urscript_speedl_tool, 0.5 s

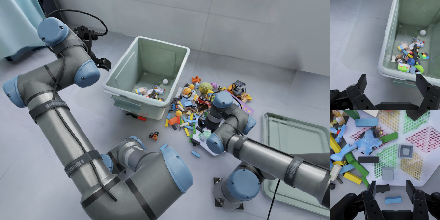R 259 876 443, 0 100 0, 76 0 -64, 57. L -281 547 589, 5 87 49, 99 1 -11, 88. Camera 980, 2 83 56, 100 -3 0

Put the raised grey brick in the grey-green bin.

speedl(in_tool([-0.001, -0.002, 0.112, 0.00, 0.00, 0.00]), a=5) # right
rq_move(90) # right
speedl(in_tool([0.000, 0.000, 0.000, 0.00, 0.00, 0.00]), a=5) # left
rq_move(0) # left
